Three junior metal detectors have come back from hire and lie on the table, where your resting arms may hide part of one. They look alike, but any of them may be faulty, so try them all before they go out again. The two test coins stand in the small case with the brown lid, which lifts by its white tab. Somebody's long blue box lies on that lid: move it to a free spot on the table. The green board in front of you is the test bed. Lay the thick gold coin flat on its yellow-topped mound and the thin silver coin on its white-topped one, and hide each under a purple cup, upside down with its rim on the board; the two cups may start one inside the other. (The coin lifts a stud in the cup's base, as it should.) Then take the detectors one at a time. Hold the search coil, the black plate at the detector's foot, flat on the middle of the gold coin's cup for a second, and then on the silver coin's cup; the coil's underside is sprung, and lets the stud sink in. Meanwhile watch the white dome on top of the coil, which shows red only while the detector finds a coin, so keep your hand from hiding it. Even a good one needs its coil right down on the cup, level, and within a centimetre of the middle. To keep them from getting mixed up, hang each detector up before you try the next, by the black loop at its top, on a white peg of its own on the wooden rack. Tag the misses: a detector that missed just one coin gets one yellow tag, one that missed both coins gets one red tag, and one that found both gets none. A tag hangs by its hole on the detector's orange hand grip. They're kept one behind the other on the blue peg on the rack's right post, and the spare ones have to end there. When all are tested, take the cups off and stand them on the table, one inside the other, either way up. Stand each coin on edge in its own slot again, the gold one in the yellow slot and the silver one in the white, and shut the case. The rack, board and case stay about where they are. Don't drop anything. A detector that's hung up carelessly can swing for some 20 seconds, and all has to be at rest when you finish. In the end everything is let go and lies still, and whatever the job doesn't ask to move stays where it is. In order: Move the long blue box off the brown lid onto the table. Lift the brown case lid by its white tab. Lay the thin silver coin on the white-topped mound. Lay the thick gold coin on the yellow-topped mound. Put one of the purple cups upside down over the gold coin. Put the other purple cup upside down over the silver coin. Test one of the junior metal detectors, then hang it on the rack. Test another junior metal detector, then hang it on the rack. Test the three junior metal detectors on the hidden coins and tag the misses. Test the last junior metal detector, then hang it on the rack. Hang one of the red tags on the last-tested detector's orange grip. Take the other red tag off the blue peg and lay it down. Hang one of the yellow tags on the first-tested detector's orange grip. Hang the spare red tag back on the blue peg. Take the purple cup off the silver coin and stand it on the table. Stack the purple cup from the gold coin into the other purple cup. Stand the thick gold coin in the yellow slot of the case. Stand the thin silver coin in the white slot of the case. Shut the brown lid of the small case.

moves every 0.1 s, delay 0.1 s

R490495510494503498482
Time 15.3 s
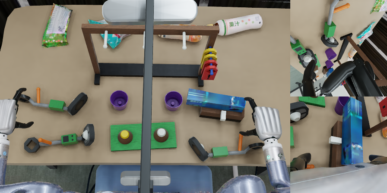C568 R585786344447574541510458590102e619712271 L406775350564560549486447583099e384711272

R480491521488506496482
R480489519491504500493
R482497517490504500491
R484502518488505497490
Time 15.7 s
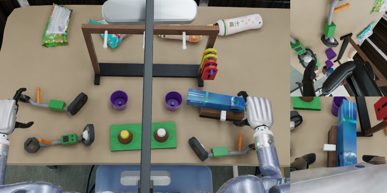C568 R580784351453581534514469594083e619708278 L406775350564560549486447583099e384711272

R479498519490504499500
R485502514492504499495
R488504512494503499494
R489505509495502500500
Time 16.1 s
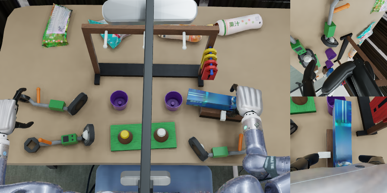C568 R574785357458587525518481596071e615706289 L406775350564560549486447583099e384711272

R491504508496501500500
R493503506497501500500
R494503505498501499500
R495503505498501499500
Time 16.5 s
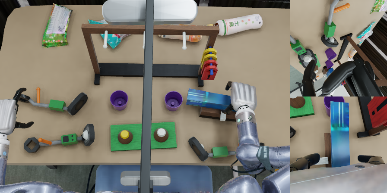C568 R571787360459589521520486597070e613706295 L406775350564560549486447583099e384711272

R495502505497501500500
R495502505
R495501504498500500500
R497501502
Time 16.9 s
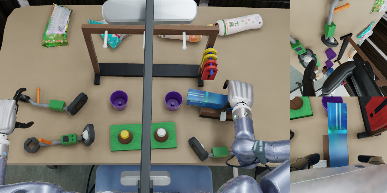C568 R569788362460590519521489597070e611706299 L406775350564560549486447583099e384711272

hold
hold
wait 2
R498506501
R496511502
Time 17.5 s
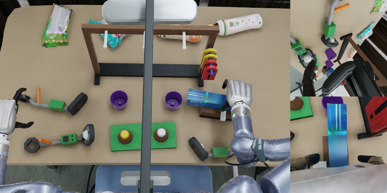C568 R569788362460590518521490597070e610706300 L406775350564560549486447583099e384711272

R494512501
R497507500
R498506500
R498507500
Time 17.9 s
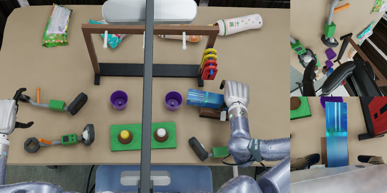C568 R567791363460590518521490597070e609710301 L406775350564560549486447583099e384711272

R497507500
R497507500
R497507500
R497507500
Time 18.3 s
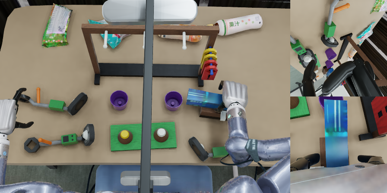C568 R566794363460590518521490597070e608712301 L406775350564560549486447583099e384711272

R498504500500500500460
R499502500500500500460
R499501499500500500481
R499500500500500500492
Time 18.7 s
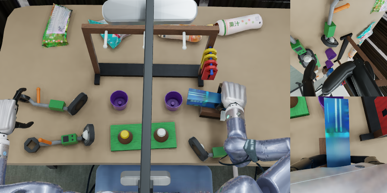C568 R566795364460590518521490597035e607713301 L406775350564560549486447583099e384711272

R499500499500500500492
R499500499500500500492
hold
hold
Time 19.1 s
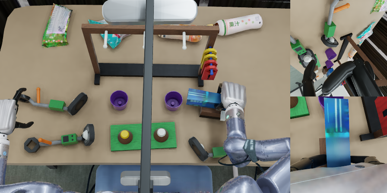C568 R566795363460590518521490597035e607713302 L406775350564560549486447583099e384711272

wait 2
R503488503
R506476506
R517480517
R524494522501501500490
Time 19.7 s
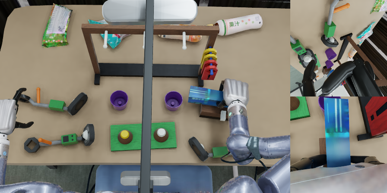C568 R567790365460590518521490597035e608708301 L406775350564560549486447583099e384711272

R529501524500502499490
R529501524
R528500525500502500490
R528500525
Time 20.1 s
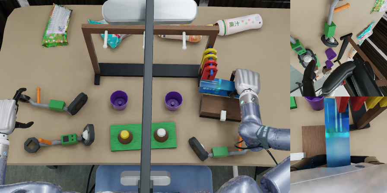C568 R578790374461590518523490597035e610702300 L406775350564560549486447583099e384711272

R527503525500502500490
R526505526501503499490
R522506524
R517513523500504501490
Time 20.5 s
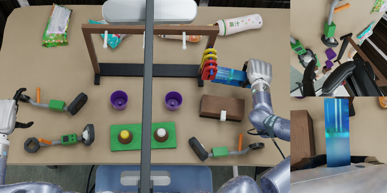C568 R590792384462590520526490596035e609703301 L406775350564560549486447583099e384711272

R516518524500506501490
R513519522500506501490
R507512512500503501490
R505510509501503501490
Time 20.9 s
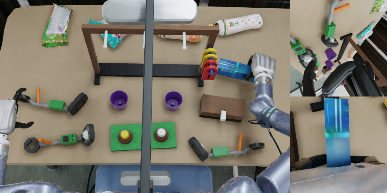C568 R596798393463590523532490594035e606709305 L406775350564560549486447583099e384711272

R505512510501504500490
R505512511500504500490
R504509509500503500490
R504508507500503500490
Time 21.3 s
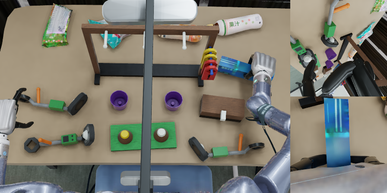C568 R598803396464590525537489592035e603714307 L406775350564560549486447583099e384711272

R503506505
R502505505500502501490
R503504505
R502504504
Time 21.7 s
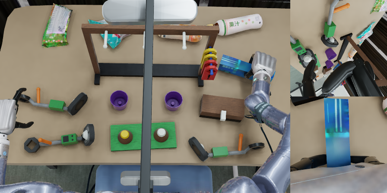C568 R599806398465590526539489591035e601717308 L406775350564560549486447583099e384711272

R502504504501502500490
R502503504
R500501503
R501499502
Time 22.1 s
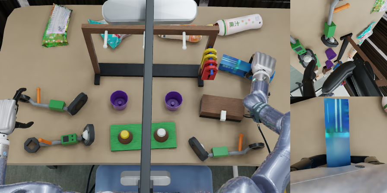C568 R600808399465590527541489591035e599719309 L406775350564560549486447583099e384711272

R500499502
hold
R500498501
R500498501
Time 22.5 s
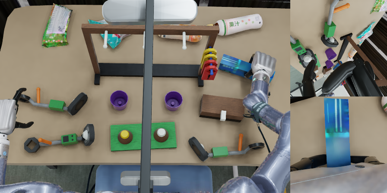C568 R600808400465590527541489591035e599719309 L406775350564560549486447583099e384711272

hold
R501499501
hold
hold
hold
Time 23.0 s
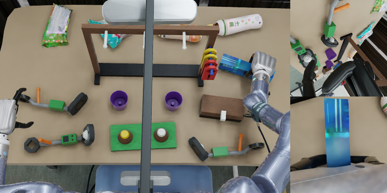C568 R600807400465590527541489591035e599719309 L406775350564560549486447583099e384711272

R500503500
R501505500499500500490
R499508500
R499508499
R498509498498499500490
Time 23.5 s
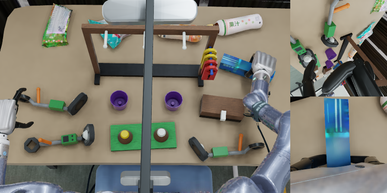C568 R600809400465590527541489590035e598720309 L406775350564560549486447583099e384711272

R499508498
R499505499499499500533
R499503499499499500533
R500502499499500500519
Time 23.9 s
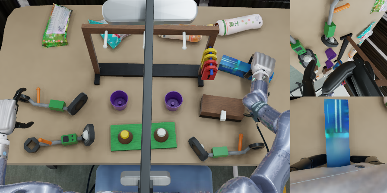C568 R600810400465590526541490591048e598721309 L406775350564560549486447583099e384711272

R499502498500500500505
R499502498
R499503498
R499502499
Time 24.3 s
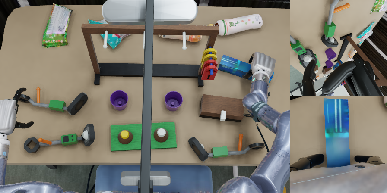C568 R600810400465590526541490591057e598721309 L406775350564560549486447583099e384711272

hold
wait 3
R505486494
R510471488499501501500
R509464475500504508507
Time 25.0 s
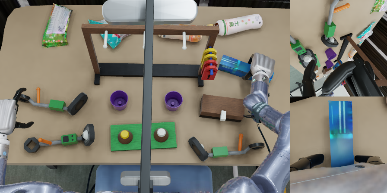C568 R600808398464590525540491591057e600718307 L406775350564560549486447583099e384711272

R501466462500505514507
R495469456498506516509
R495467458499506516507
R494473463499506515509
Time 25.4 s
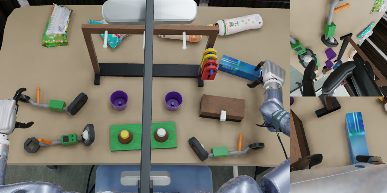C568 R599795383449582527548501588063e611703298 L406775350564560549486447583099e384711272

R494479467498506513507
R493484475499504511505
R493486475499505511507
R491486471498506513507
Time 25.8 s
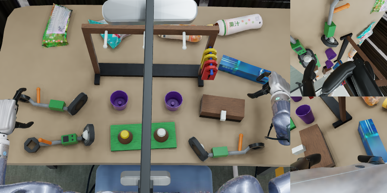C568 R597787370437572530553512584069e616693287 L406775350564560549486447583099e384711272

R492489479498504510505
R492491479498505510507
R488490474498508514507
R486494471497509516508
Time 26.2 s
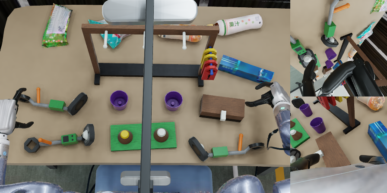C568 R593783360428561533557524579074e618688279 L406775350564560549486447583099e384711272

R485496474497509516506
R483500477496509516507
R483503479496509515506
R483506482496510515506
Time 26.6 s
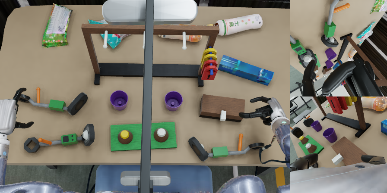C568 R586782349421545541559542569081e619687271 L406775350564560549486447583099e384711272

R481509484496510515505
R480513487496510515500
R480515489496511515500
R482517492495511514500
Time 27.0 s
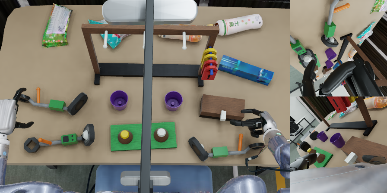C568 R579787343419530551558558557084e620692267 L406775350564560549486447583099e384711272

R484517494496509511500
R488514496497507508500
R493508498498504505500
R496506498498503504500
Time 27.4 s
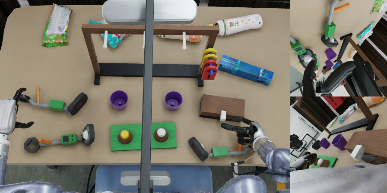C568 R573793341422522559555569547084e621701266 L406775350564560549486447583099e384711272

R494507499498503505500
R492507498499503505500
R494505499499503503500
R496505499499503503500
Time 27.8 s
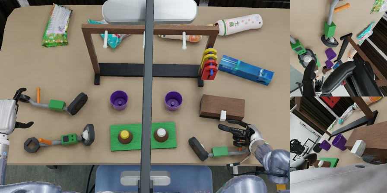C568 R571795340423519562553573543084e621704266 L406775350564560549486447583099e384711272

R495504499499502503500
R496505499499502503500
R496505499499503503500
R498503499
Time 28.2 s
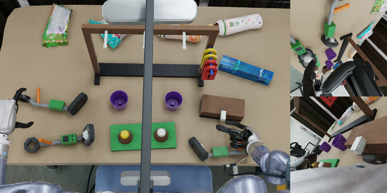C568 R569797340425516564551576541084e621707266 L406775350564560549486447583099e384711272

hold
hold
hold
R492501507
R484503514
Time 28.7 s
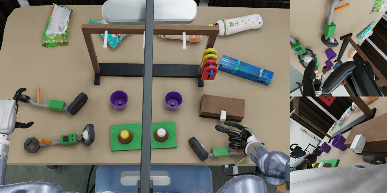C568 R569798340426516565551576540084e620708267 L406775350564560549486447583099e384711272

R484495515
R492487513
R498480514
R500476516
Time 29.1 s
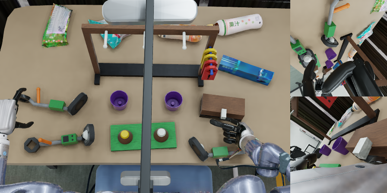C568 R564795345426516565551577539084e620708274 L406775350564560549486447583099e384711272

R502477518
R501479520
R502482523
R502484525
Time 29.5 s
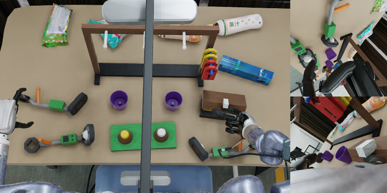C568 R565787352426516565551577539084e619698280 L406775350564560549486447583099e384711272

R502488526
R502491526
R503495525
R503497524
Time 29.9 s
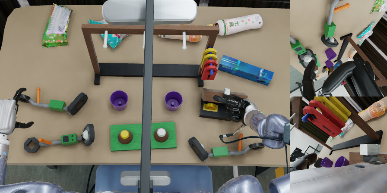C568 R566783362426516565551577539084e616693287 L406775350564560549486447583099e384711272

R502499515
R501500513
R501502512
R500501512
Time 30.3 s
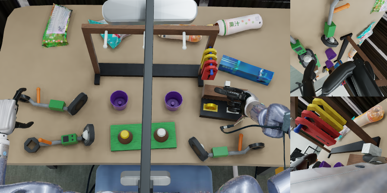C568 R568783369426516565551576539084e614691292 L406775350564560549486447583099e384711272

R499501507
R499501506
R500502506
R500502507
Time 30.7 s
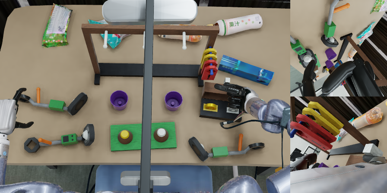C568 R568784372426516565551576539084e613691294 L406775350564560549486447583099e384711272

R500502507
R499502506
R499501505
R499500503
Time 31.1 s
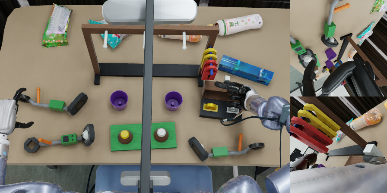C568 R568785374426516565551576539084e612692296 L406775350564560549486447583099e384711272

R499500502
hold
hold
hold
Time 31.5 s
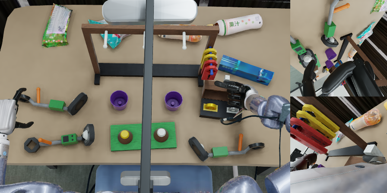C568 R568785375426516565551576540084e612691296 L406775350564560549486447583099e384711272

hold
R505491495498501502500
R511483490497503503500
R511487492495509506500
R504496495493512510500
R501499496492513512496
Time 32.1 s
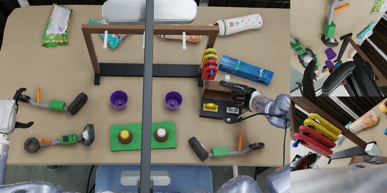C568 R571781372430515570548582531084e610684295 L406775350564560549486447583099e384711272

R504499498492514511500
R504499498492514511500
R504499498492514511500
R505498499492516512500
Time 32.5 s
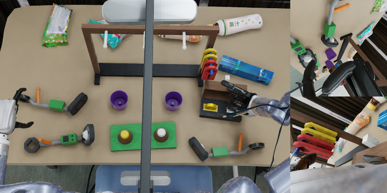C568 R572782370441514580538591513084e607679298 L406775350564560549486447583099e384711272

R505499498491517513500
R504500497491515512494
R503500497491515512494
R502500497492514512495
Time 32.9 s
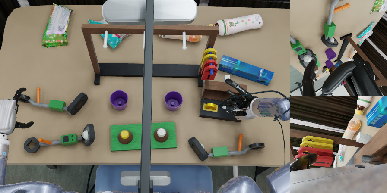C568 R573781369457515589523597495081e610681295 L406775350564560549486447583099e384711272

R502500496492514512500
R503501496491514512500
R502501497491514512500
R502502497492513511500
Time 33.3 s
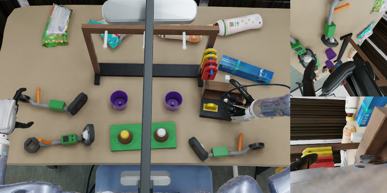C568 R575782367472520594504598480077e612685292 L406775350564560549486447583099e384711272

R502502496492513511500
R503502496492514512493
R502503497492514512493
R502504497491513512500
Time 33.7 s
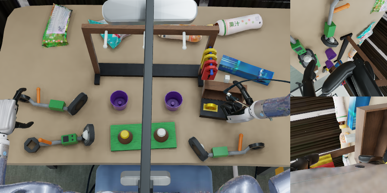C568 R576783366487528595484594470071e614688290 L406775350564560549486447583099e384711272

R502504497491513512500
R502504496492514511500
R502505496492513511500
R502505496492513512500
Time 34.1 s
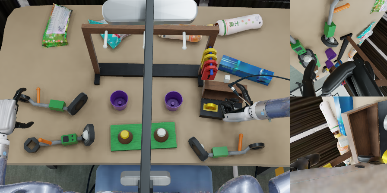C568 R577785365499539592463585464069e616692289 L406775350564560549486447583099e384711272

R503506497491514512500
R502507496491513512495
R502506497492513511495
R502507496492513511500
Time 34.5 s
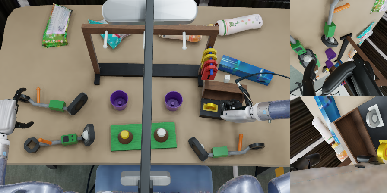C568 R578788363509551586442573463065e616697288 L406775350564560549486447583099e384711272

R502507497492513512500
R502509497492514512500
R502509497492514512500
R502509496492513512500
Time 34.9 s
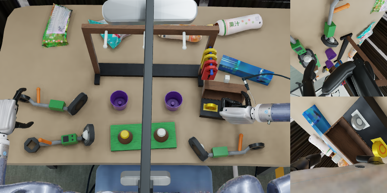C568 R579791362516562576425558469064e617702286 L406775350564560549486447583099e384711272

R502509497492513512500
R501509497492513512500
R502509497492513511500
R502509496492513511500
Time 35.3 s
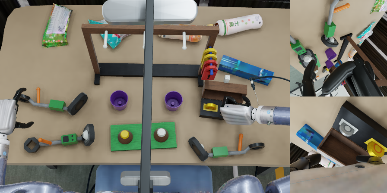C568 R580795360518574565411541478064e617709284 L406775350564560549486447583099e384711272

R502509497492513512500e499524489
R502510497492513512500e498526489
R503510497493513511500
R502505498495508507500
